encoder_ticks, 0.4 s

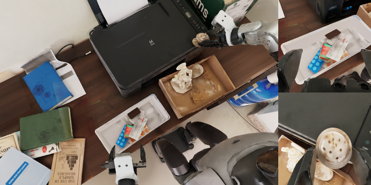R joints -79 -59 38 20 68 69 17, 403 -147 211, 57 40 -72, 54 -84 -3, 44. L joints 17 41 71 -47 -17 74 -80, 168 274 180, 76 -32 -57, -37 -93 3, 81. Camera 165 225 763, 26 -11 -96, -42 -91 -1
1145,1371,2478,2272,2822,2831,2247,44,2240,2511,2851,1513,1859,2895,1133,81

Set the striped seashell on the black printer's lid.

1053,1446,2573,2446,2698,2755,2385,0,2240,2511,2851,1513,1859,2895,1133,81
